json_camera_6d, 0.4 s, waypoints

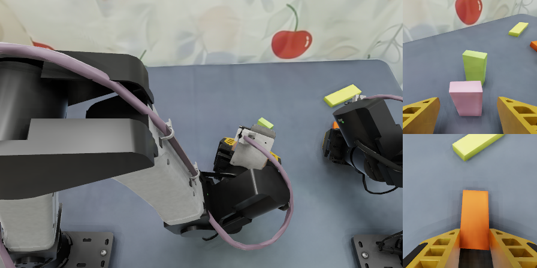R 306 17 619, 15 -16 98, 98 17 -12, 29. L 100 32 572, 35 -52 78, 92 34 -18, 62. Camera 537, 1 -56 -83
{"right": {"position": [0.306, 0.017, 0.619], "rotation": [0.143, -0.974, -0.178, 0.979, 0.165, -0.119], "gripper": 0.029}, "left": {"position": [0.100, 0.032, 0.572], "rotation": [0.172, -0.783, -0.598, 0.921, 0.342, -0.184], "gripper": 0.062}}

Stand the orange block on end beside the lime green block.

{"right": {"position": [0.299, -0.019, 0.587], "rotation": [0.201, -0.962, -0.185, 0.971, 0.221, -0.091], "gripper": 0.000}, "left": {"position": [0.070, 0.021, 0.520], "rotation": [0.143, -0.780, -0.610, 0.923, 0.327, -0.202], "gripper": 0.062}}
